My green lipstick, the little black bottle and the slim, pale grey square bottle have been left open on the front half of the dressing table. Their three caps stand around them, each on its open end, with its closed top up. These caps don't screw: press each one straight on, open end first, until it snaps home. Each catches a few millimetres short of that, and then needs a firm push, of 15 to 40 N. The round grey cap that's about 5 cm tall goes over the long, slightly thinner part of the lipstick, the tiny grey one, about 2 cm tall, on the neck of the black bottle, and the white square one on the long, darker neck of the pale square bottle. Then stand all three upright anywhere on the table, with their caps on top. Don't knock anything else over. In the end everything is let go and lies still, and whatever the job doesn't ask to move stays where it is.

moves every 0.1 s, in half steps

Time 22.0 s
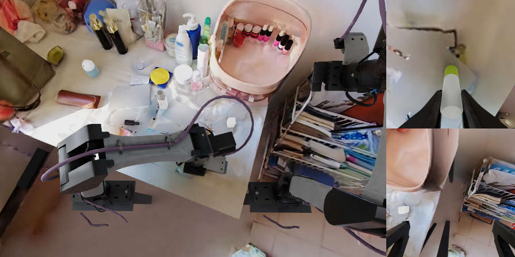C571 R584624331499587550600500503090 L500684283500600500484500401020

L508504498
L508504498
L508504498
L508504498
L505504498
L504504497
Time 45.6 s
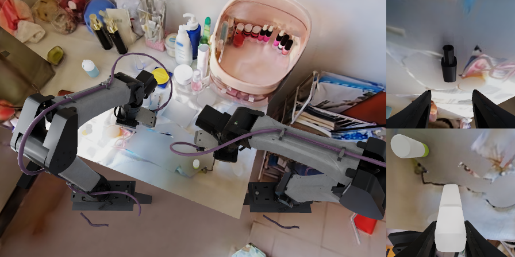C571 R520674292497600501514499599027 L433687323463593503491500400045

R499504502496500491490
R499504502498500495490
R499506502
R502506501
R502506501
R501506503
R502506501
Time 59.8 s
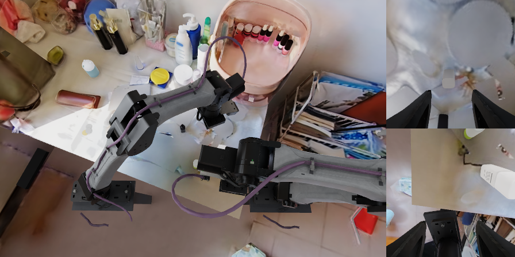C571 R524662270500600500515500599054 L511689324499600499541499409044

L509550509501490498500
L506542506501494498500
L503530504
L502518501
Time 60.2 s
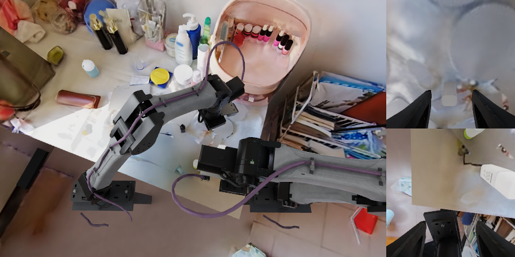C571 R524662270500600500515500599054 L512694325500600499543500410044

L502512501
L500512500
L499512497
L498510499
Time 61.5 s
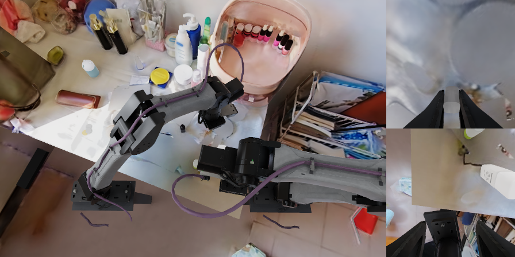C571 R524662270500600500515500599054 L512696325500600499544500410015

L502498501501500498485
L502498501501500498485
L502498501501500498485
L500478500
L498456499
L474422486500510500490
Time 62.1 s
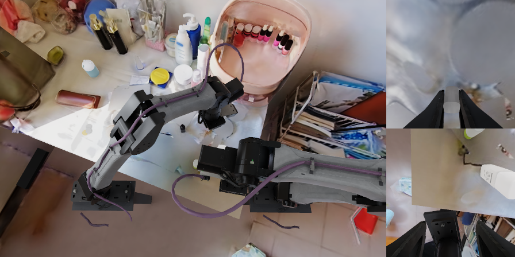C571 R524662270500600500515500599054 L511696324499600499544499410015

L451390473501518498490
L412370461502530496490
L383362459503540495490
L383394473505540496490
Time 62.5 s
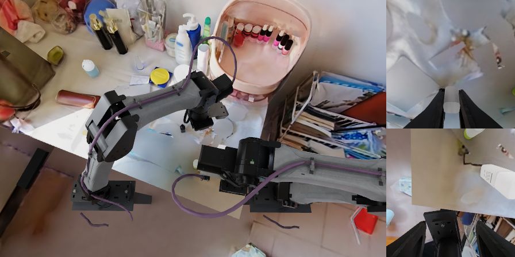C571 R524662270500600500515500599054 L501683319498600498535499406015

L397432485504540497490
L435480494503530499490
L465508497500524500490
L492504502502516496490
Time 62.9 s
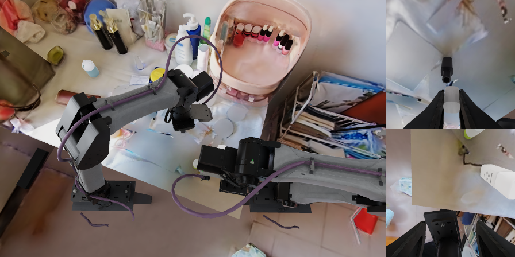C571 R524662270500600500515500599054 L486679316497600497522498402015

L505490507506510494490
L507484508507506492490
L505482507506506494490
L502482505503504495490
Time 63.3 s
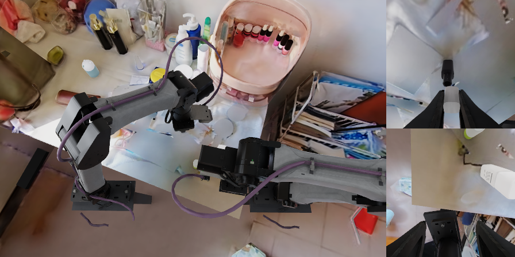C571 R524662270500600500515500599054 L487680316497600498520499402015

L502480505503504495490
L503480504503504495490
L503482504503502495490
L504484502
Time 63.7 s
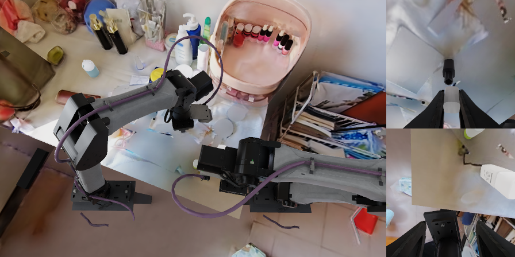C571 R524662270500600500515500599054 L487679317498600499518499402015

L504490502
L502496501
hold
hold
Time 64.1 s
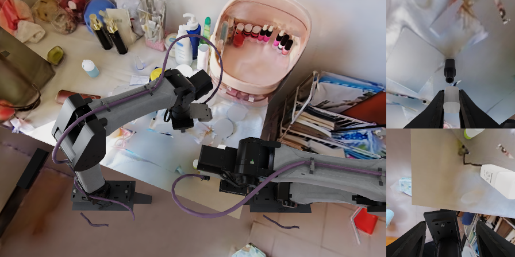C571 R524662270500600500515500599054 L487677317500600500518500402015

hold
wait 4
L499512502
L498522504
L497532505
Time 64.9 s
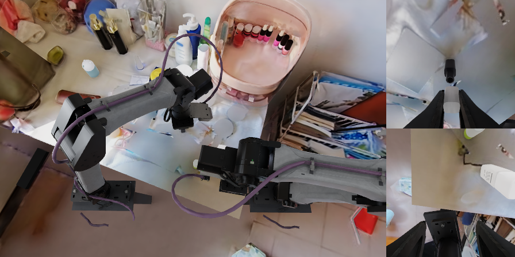C571 R524662270500600500515500599054 L487677317500600500518500402015

L498540504
L497548501
L498550499
L500552500
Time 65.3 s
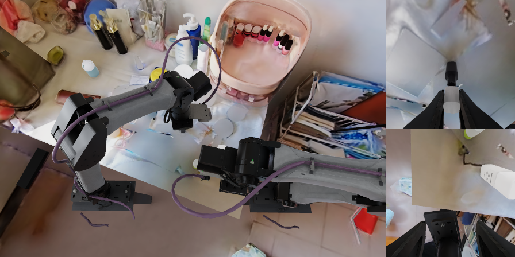C571 R524662270500600500515500599054 L487680318501600501518500402015

L500556500
L500560500
L498564499
L496566498
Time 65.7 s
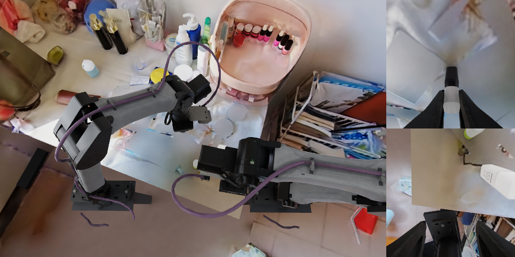C571 R524662270500600500515500599054 L487685318501600501518500402015

L495568497
L490566493
L485564490
L483562486497500505490
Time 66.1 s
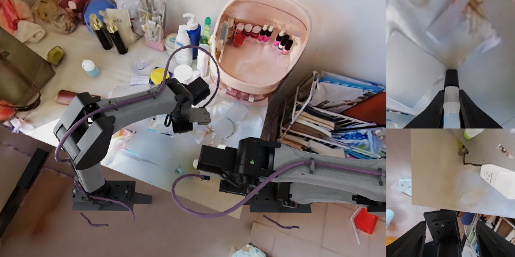C571 R524662270500600500515500599054 L487687318503600502518501402015

L483562486496500507490
L483562486493500508490
L483558486493500510490
L485544490493500510490
L490530493493500510490
L493518496493500510490
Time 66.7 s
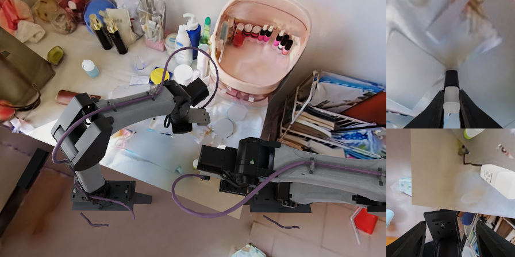C571 R524662270500600500515500599054 L487687318504600502518502402015

L498506499493500510490
L498506499495500509490
L495508497496500507490
L491516495496500507490
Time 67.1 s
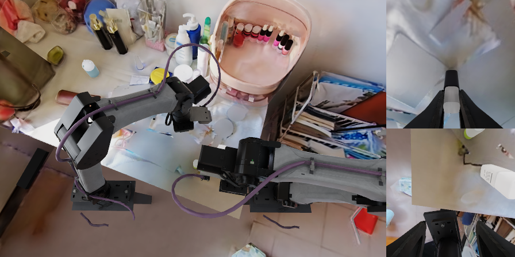C571 R524662270500600500515500599054 L487686318503600502518501402015

L492520493496500507490
L493520496496500507490
L493520496497500505490
L495518497497500505490
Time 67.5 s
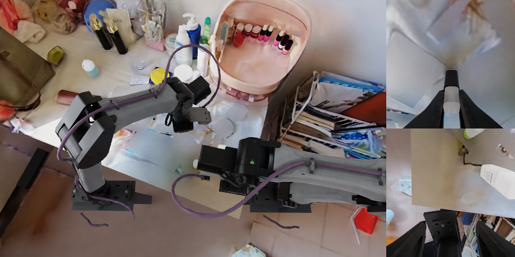C571 R524662270500600500515500599054 L487687318501600501518500402015

L495512497
L496508498
L496506498
L496506498
L496506498
L496504498
L498504499
L498504499
L498504499
L499504497
L499504497
L499504497
L496504498499500502527
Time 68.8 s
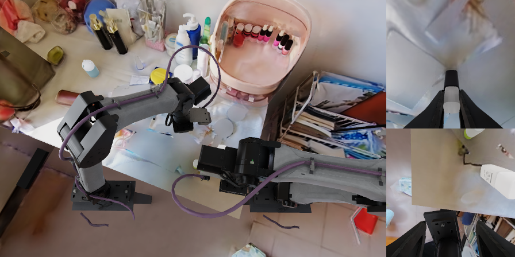C571 R524662270500600500515500599054 L487687318501600500518500402017

L498504499499500502527
L498504499499500502522
L504494502
L506486506
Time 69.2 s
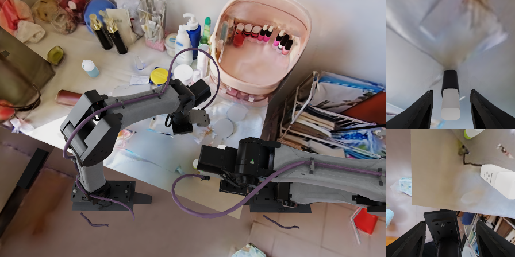C571 R524662270500600500515500599054 L486690317498600499518499402041

L506486506
L504468505
L504450502
L498420499
L492394493503500495500
L486398488503500495500
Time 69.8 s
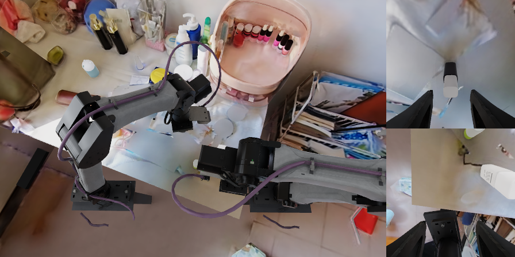C571 R524662270500600500515500599054 L486682317499600499518500402041

L482418483
L484452484
L491474488
L497482494
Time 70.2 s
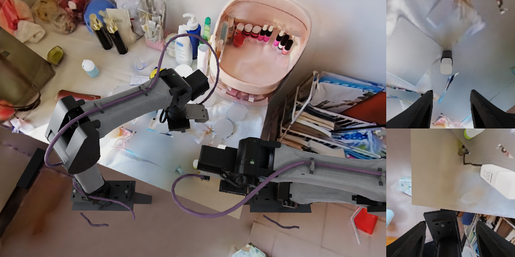C571 R524662270500600500515500599054 L483676315498600499518499402041

L501482498
L502482501
L502482501
L504482502
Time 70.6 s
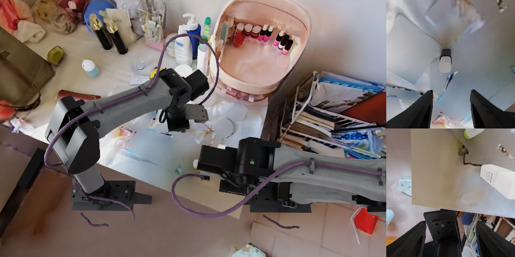C571 R524662270500600500515500599054 L483675315498600499518499402041

L504482502
L504488502
L503496499
hold
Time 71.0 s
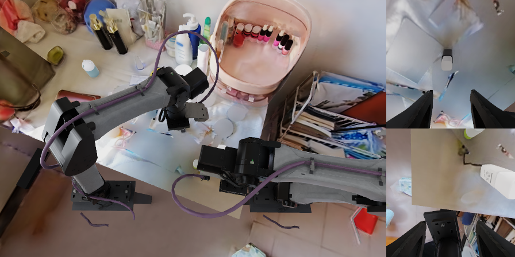C571 R524662270500600500515500599054 L484673315500600500518500402041

hold
hold
hold
hold
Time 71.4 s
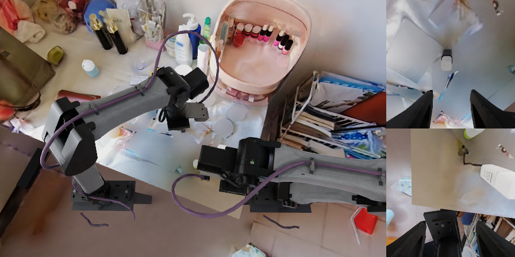C571 R524662270500600500515500599054 L484673315500600500518500402041

hold
hold
hold
hold
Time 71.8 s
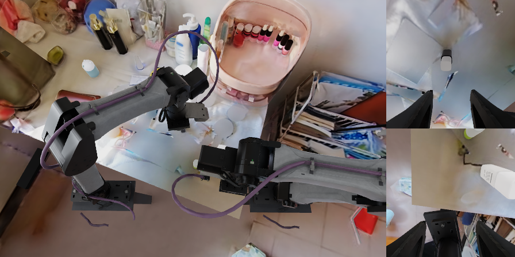C571 R524662270500600500515500599054 L484673315500600500518500402041

hold
hold
hold
hold
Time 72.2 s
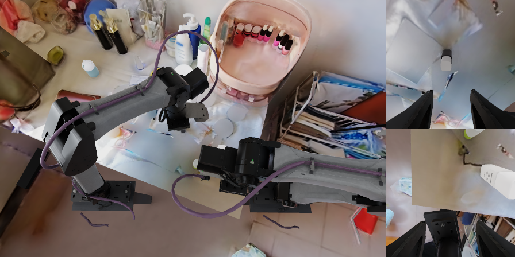C571 R524662270500600500515500599054 L484673315500600500518500402041

done
